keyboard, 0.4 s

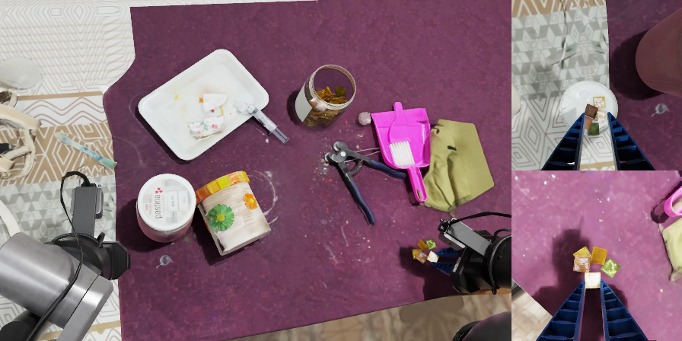R 522 846 105, -22 97 14, 53 -1 85, 18. L -130 806 93, -2 97 26, 100 0 7, 28. Camera 859, 16 94 30, 99 -17 0

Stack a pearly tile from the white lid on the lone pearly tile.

R> r29 x7 L> x1
